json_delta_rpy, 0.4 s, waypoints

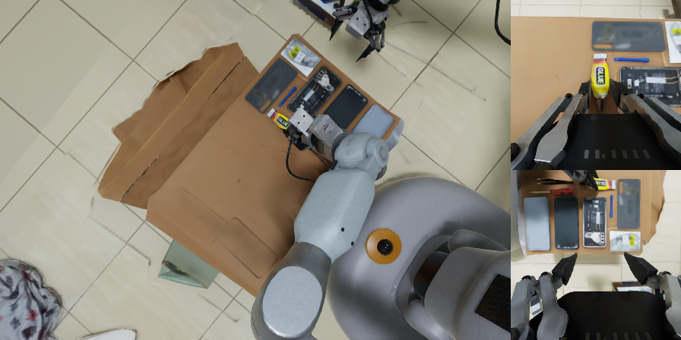R 485 -350 112, 5 40 -92, 99 -12 0, 83. L 503 -133 14, 56 -6 -82, -11 -99 0, 32. Camera 476 66 966, 3 -5 -100, -83 -55 0

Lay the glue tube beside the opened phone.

{"right": {"position": {"x": -0.1, "y": 0.1, "z": 0.0}, "grip": 0.91}, "left": {"position": {"x": -0.3, "y": -2.5, "z": 0.1}, "rotation": {"roll": -0.2, "pitch": -0.2, "yaw": -0.3}, "grip": 0.20}}
